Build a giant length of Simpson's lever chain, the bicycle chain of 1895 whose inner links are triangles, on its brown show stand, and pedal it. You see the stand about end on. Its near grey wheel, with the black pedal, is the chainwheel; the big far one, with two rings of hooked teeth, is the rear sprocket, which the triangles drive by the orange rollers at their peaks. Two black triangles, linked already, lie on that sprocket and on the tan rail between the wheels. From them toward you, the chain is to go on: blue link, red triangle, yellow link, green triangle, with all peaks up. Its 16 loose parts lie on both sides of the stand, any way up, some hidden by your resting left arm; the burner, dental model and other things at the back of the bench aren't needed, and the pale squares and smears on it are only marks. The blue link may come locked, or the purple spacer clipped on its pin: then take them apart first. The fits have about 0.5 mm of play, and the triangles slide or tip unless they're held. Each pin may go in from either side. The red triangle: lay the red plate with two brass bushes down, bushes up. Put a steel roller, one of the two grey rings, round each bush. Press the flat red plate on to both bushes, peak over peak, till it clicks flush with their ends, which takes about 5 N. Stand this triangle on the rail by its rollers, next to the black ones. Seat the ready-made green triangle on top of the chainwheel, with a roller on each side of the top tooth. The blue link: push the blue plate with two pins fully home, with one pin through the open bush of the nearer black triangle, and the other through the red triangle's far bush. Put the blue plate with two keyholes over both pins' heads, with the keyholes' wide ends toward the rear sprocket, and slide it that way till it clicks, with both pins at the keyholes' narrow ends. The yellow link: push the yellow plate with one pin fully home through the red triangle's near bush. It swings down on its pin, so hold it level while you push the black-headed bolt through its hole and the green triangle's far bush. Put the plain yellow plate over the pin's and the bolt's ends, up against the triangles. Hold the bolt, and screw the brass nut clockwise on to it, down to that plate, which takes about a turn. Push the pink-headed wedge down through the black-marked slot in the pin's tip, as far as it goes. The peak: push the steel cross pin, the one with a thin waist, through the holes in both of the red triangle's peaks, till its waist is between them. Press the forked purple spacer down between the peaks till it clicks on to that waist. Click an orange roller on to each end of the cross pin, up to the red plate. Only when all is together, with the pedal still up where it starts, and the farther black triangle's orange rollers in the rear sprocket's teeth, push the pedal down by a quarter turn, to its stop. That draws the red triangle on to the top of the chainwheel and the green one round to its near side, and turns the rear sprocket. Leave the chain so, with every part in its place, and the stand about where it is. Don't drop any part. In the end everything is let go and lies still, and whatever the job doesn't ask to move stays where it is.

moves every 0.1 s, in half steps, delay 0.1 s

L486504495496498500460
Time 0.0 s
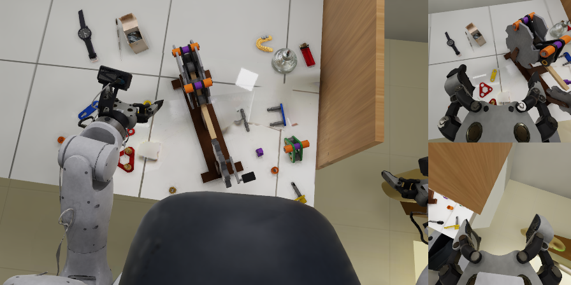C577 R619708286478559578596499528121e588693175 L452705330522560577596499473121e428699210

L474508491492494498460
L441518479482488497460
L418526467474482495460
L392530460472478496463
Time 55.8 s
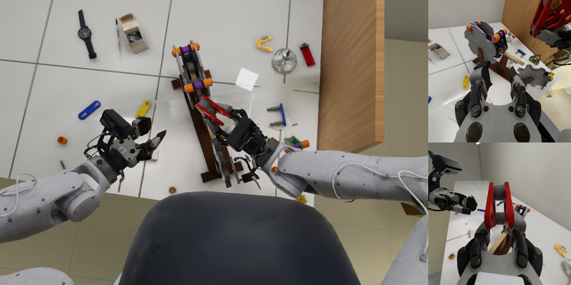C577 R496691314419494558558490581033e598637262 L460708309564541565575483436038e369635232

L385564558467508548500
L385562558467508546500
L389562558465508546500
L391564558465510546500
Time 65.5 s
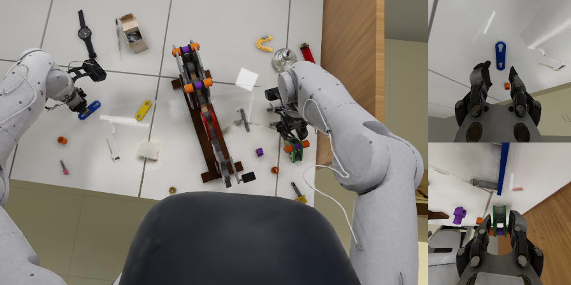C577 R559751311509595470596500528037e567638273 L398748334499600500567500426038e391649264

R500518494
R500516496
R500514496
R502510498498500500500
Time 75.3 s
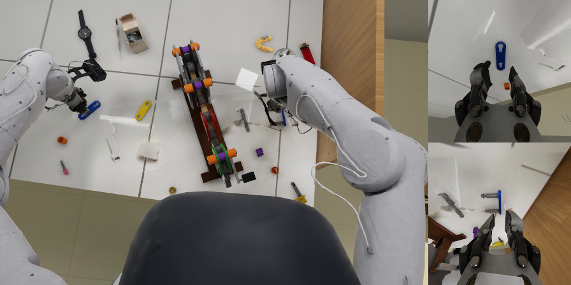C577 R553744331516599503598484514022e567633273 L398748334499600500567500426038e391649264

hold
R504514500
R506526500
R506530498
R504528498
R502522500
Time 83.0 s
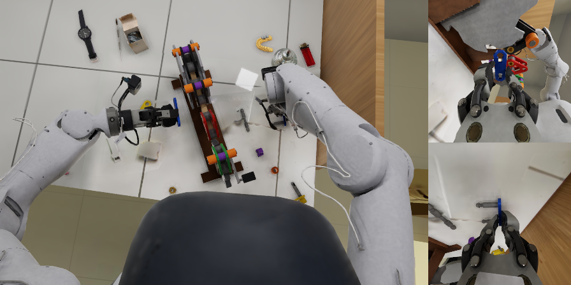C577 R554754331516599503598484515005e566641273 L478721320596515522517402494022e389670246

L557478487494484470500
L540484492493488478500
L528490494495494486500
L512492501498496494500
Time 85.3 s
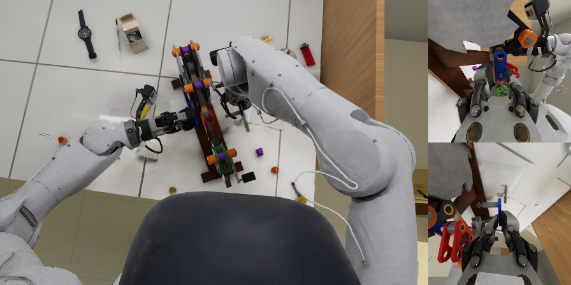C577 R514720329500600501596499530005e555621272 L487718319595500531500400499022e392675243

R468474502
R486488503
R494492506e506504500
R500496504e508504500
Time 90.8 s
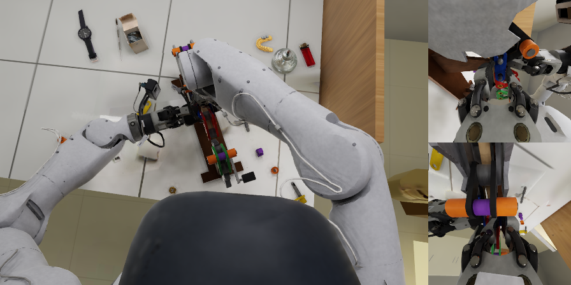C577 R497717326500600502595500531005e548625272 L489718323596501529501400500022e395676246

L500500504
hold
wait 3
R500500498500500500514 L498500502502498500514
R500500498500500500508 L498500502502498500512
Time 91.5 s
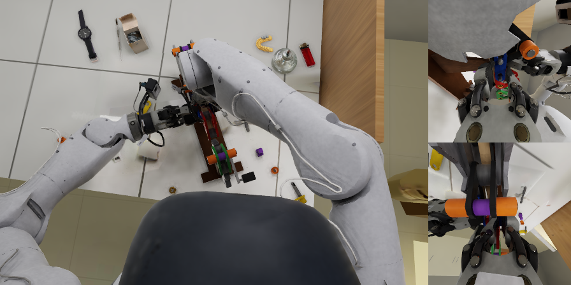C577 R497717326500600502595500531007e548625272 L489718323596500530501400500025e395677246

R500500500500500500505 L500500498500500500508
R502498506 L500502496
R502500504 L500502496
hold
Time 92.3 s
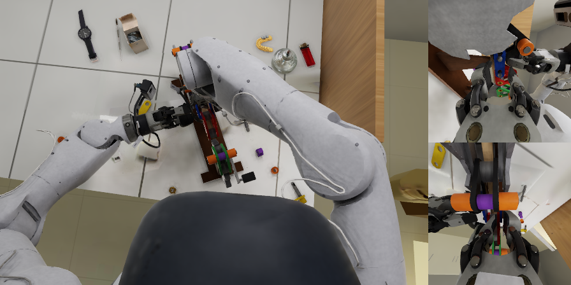C577 R497713325500600502595499531013e548622272 L484718322596500530501400499032e393675245

R500446502 L482500495
R500446502 L494500498
R500454502
R500464502
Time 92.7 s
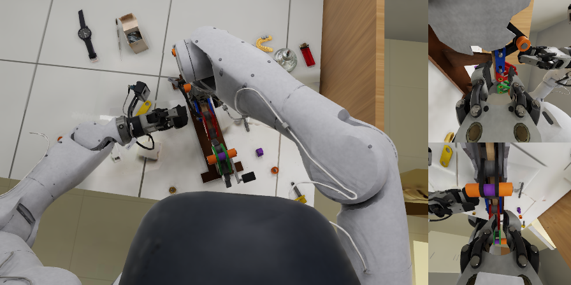C577 R497703325500600502595499531013e549617271 L482718321596501530501400500032e392674244

R500480502
R500492502
hold
hold
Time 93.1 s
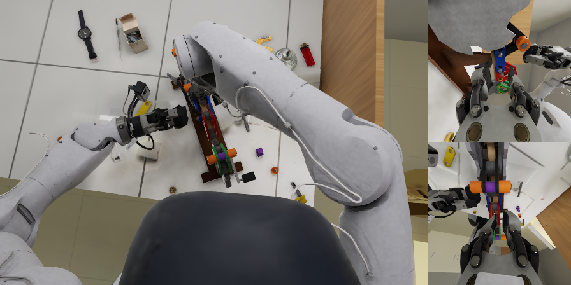C577 R497701325500600502595499531013e550615271 L482718321596500530501400499032e391674243

L513498483500500500493
L528500464500500500493
L550504433500500500495
L561506415
L550504427
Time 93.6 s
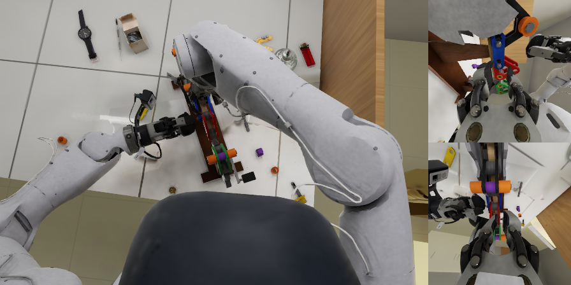C577 R497701325500600502595500531013e550615271 L490718310595500531500400498026e390675240

L531502454
L513502481
L504502492
hold
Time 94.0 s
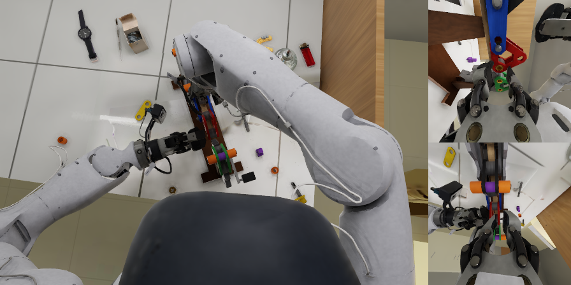C577 R497701325500600502595500531013e550614271 L494718305595500530500400499026e389675237

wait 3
R508490496500508500508
R516480495502514498508
R533466490504528496505
R545458482504538494500
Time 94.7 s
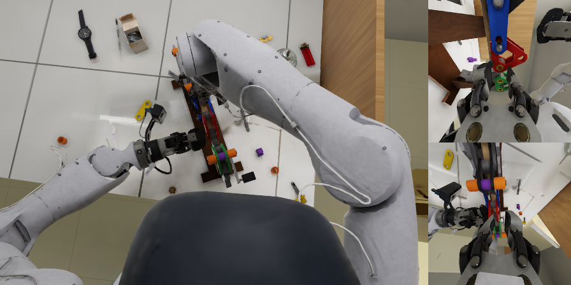C577 R500698324502600503598498519020e554611270 L494718305595500530500400499026e389675237

R551472475504536494500
R550490469504534494500
R559518447502538494500
R566536434502542494500e524436469
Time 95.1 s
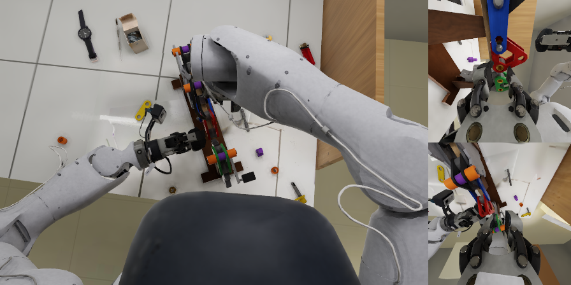C577 R509695317505600504599495490020e562605268 L494718305595500530500400499026e389675237

R584556423503542488500
R593568419507546486500
R597582407505548486500e521474483
R596588401501548488500e507478486
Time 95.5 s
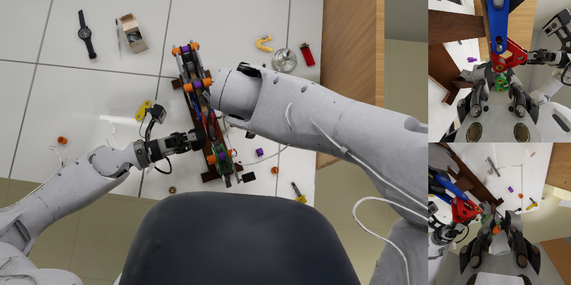C577 R523707303511599505592492461020e566597264 L494718305595500530500400499026e389675237

R596588401501546488500
R589582407503540486500
R581580408503538488500
R579582406501540490500
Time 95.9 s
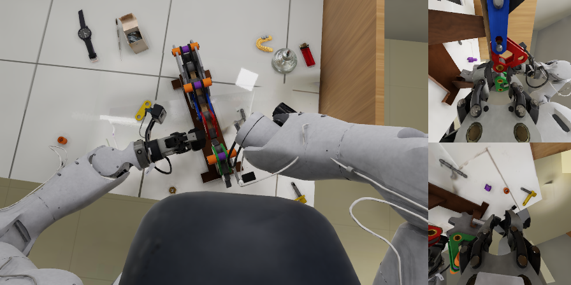C577 R540724285518598504574489433020e568597263 L494718305595500530500400499026e389675237

R577582406498538492500
R573578410498536492500
R560564423498532494500
R550552435498526494500
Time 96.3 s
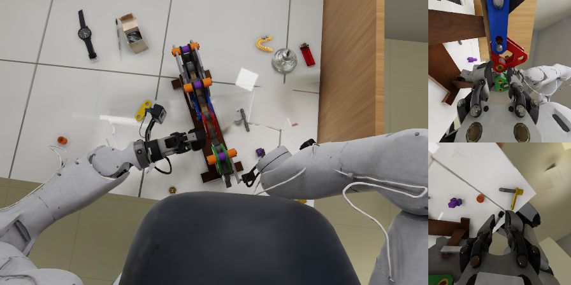C577 R553739270523597500553487416020e570604267 L494718305595500530500400499026e389675237

R533536456498516496500
R522524467496508498500
R511512485e518516503
R507504490e514510501
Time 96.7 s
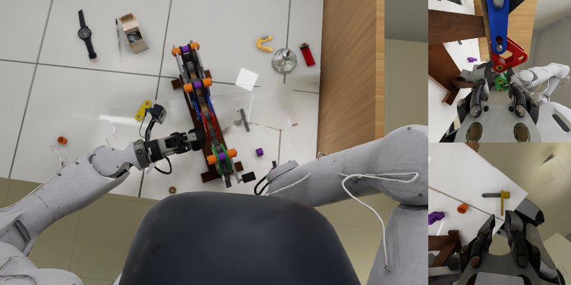C577 R558743264525597497546486412020e572609268 L494718305595500530500400499026e389675237

R500502494
R500502496
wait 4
R502512498
R506522498
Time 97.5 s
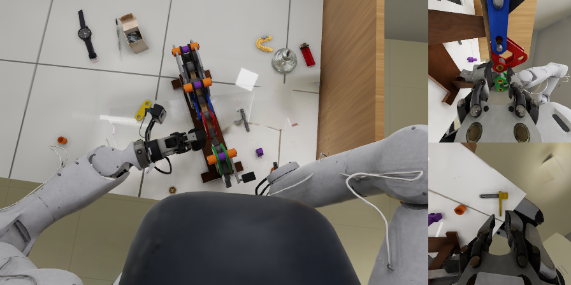C577 R558744263524597497546486412020e574611269 L494718305595500530500400499026e389675237

R508528496
R506526496
R504522496
R504518498
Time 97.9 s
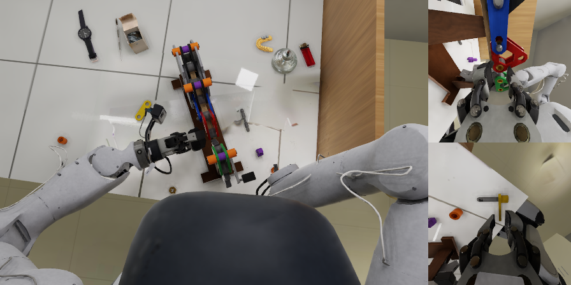C577 R559749263525597497546485412020e574615270 L494718305595500530500400499026e389675237

R504516498e510518503
R504514500e510518503
R504512498
R504510500
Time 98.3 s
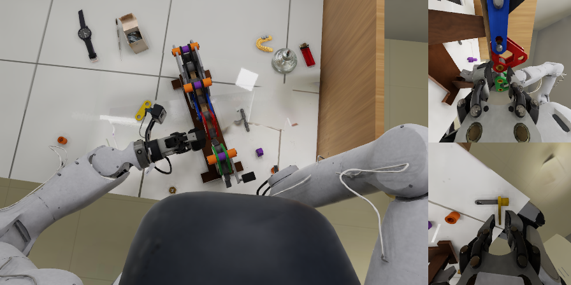C577 R560752263525597497546485412020e575618270 L494718305595500530500400499026e389675237

R504512500
R502508500
R502504500
hold
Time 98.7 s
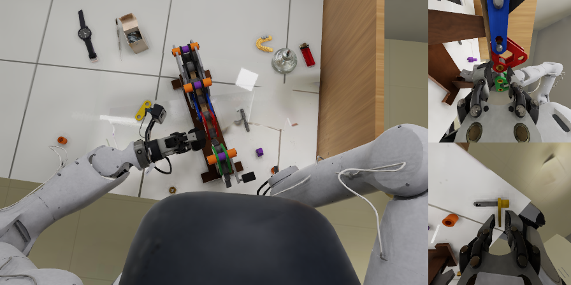C577 R560753263525597497546485412020e575619270 L494718305595500530500400499026e389675237

R500502500500502500480
R500502500500502500480
R500500500500500500490
hold
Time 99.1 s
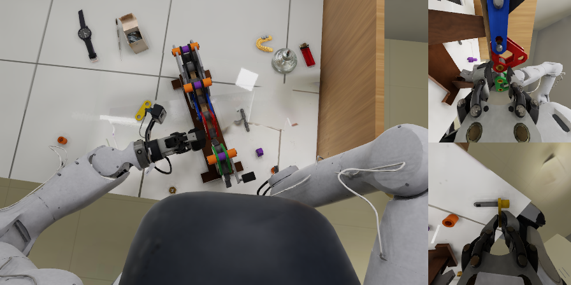C577 R560753263525597497546485412005e575618270 L494718305595500530500400499026e389675237

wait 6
R498482504
R496462508500496500496
R487452521502486502496
R480450531502480502496
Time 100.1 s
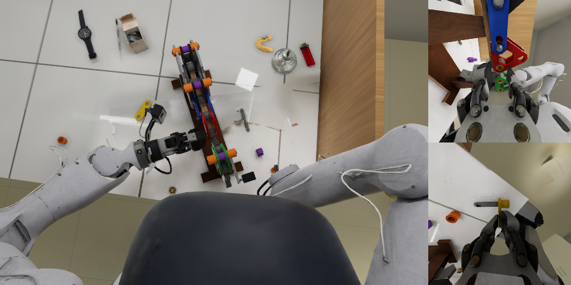C577 R559748264524597497550485414005e574614269 L494718305595500530500400499026e389675237

R465452552504466504496
R452452569506452504496
R443450585506444506496
R439448591506438506496e489466487
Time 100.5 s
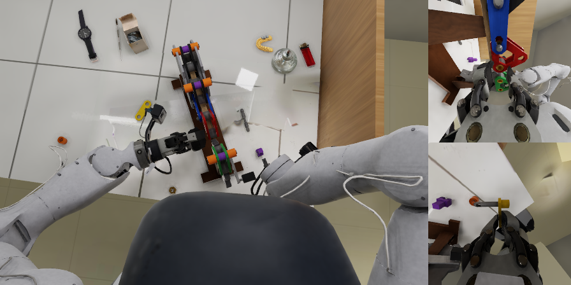C577 R551739275520598505575488435005e571606267 L494718305595500530500400499026e389675237

R439448595508438506496e495470488
R435448591506440508496
R437448589506440506496
R437448587508440506496
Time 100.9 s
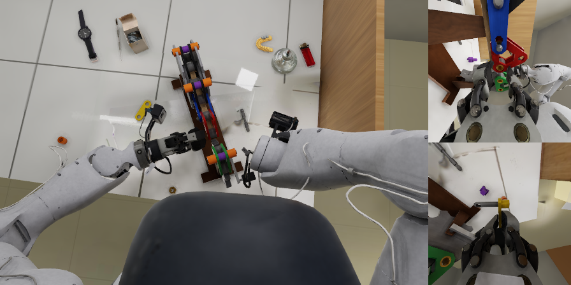C577 R538729292510598515597494475005e568600265 L494718305595500530500400499026e389675237

R434448574508440506496
R432448566506440506496
R437456549506448504496e480484491
R446462535506458504496e486488493
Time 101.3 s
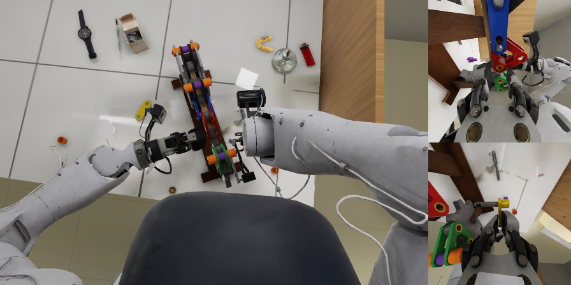C577 R525720305499598520599498517005e564595263 L494718305595500530500400499026e389675237

R457476516502472504496
R473482513504482502496
R488490507502492502496
R496494504
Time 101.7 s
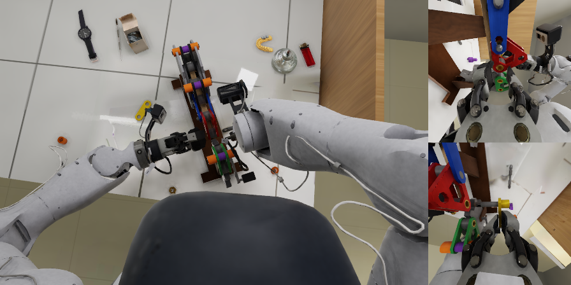C577 R520717306494598520595500531005e562594262 L494718305595500530500400499026e389675237

R498496504
R498496504
R498496504
R498496504
R498498504
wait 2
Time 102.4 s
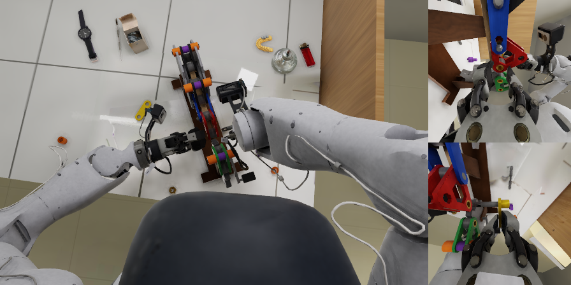C577 R519717307493598520595500531005e562594262 L494718305595500530500400499026e389675237

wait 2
R492500498
R486500497
R486500497
R488502495
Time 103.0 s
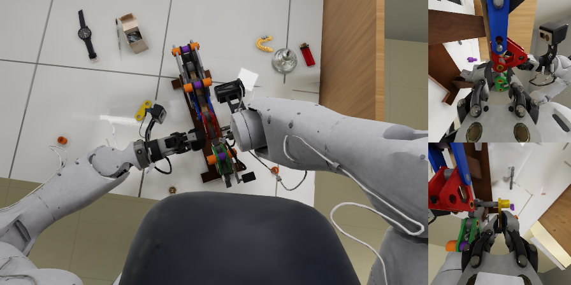C577 R517716307493598521595500531005e561594262 L494718305595500530500400499026e389675237

R488502493
R488502493
R488502495
R492502496
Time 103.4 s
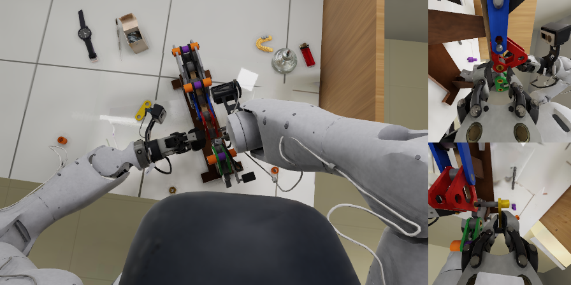C577 R516716306493598520595500531005e560594262 L494718305595500530500400499026e389675237

R496502498
hold
hold
R488502495500498498496
R478502493
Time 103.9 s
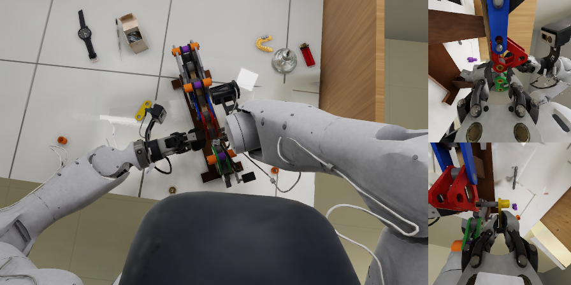C577 R515716306494598521595499531005e559594262 L494718305595500530500400499026e389675237

R472500490
R474500491
R484500493
R484502495
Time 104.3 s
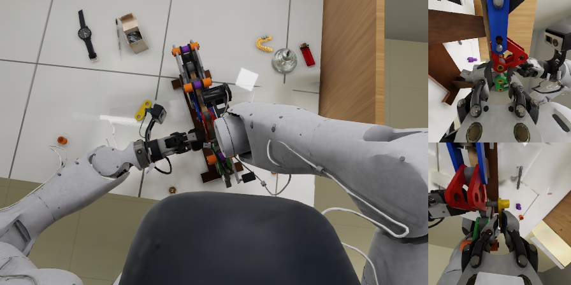C577 R510716304494598521595499532005e556594263 L494718305595500530500400499026e389675237

R484502495
R482502493
R492500496e508510506
R492500496e510510507
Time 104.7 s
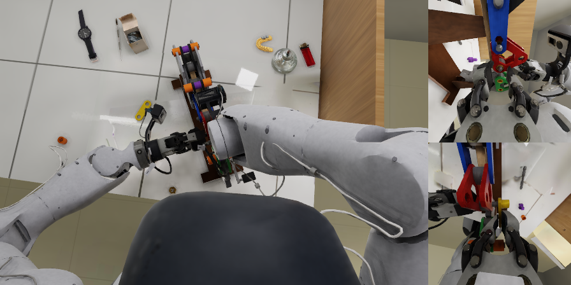C577 R507716303494598521595499532005e555595263 L494718305595500530500400499026e389675237

R490502495
R488502495
R488500495
R490500495
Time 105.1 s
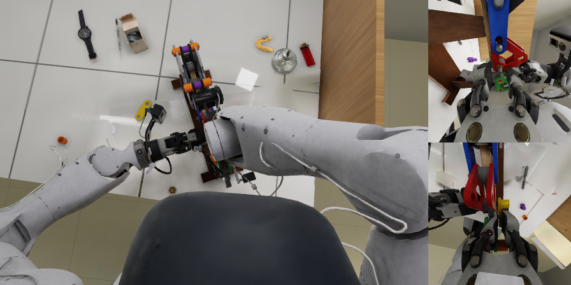C577 R505716302494598521595499532005e556596264 L494718305595500530500400499026e389675237

R496502498
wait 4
L502502498
L504504498500498498500
L504502498
